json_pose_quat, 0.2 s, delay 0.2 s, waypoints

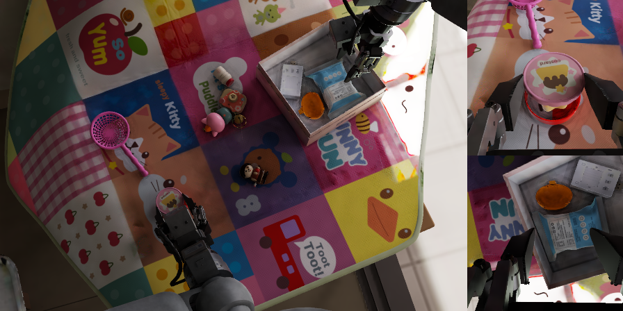R 530 -332 158, -6 32 -95, 97 -19 -12, 54. L 428 80 57, 83 7 -55, 9 -100 1, 56. Camera 131 66 1280, 27 -11 -96, -38 -93 0
{"right": {"position": [0.530, -0.332, 0.158], "rotation": [0.144, -0.766, -0.622, -0.079], "gripper": 0.054}, "left": {"position": [0.428, 0.080, 0.057], "rotation": [0.016, -0.880, -0.042, -0.472], "gripper": 0.056}}

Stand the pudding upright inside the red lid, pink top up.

{"right": {"position": [0.505, -0.287, 0.140], "rotation": [0.134, -0.798, -0.582, -0.088], "gripper": 0.053}, "left": {"position": [0.431, 0.080, 0.049], "rotation": [0.020, -0.879, -0.042, -0.474], "gripper": 0.039}}
